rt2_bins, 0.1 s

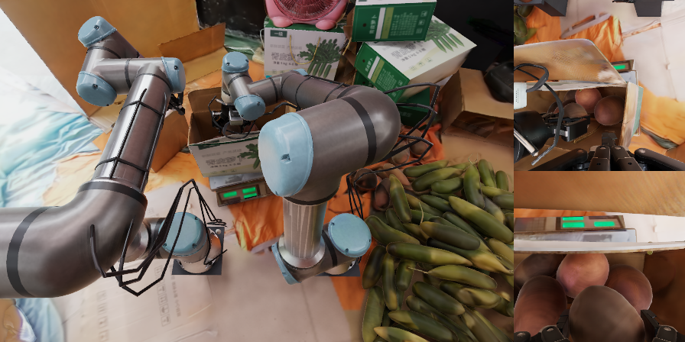R 422 131 297, -3 15 -99, -18 97 16, 75. L 378 268 465, 6 -37 -93, -17 91 -38, 0. Camera -198 5 1128, 47 3 -88, 1 -100 -2

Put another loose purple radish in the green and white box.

0 128 128 127 128 128 128 152 128 128 128 128 128 128 255
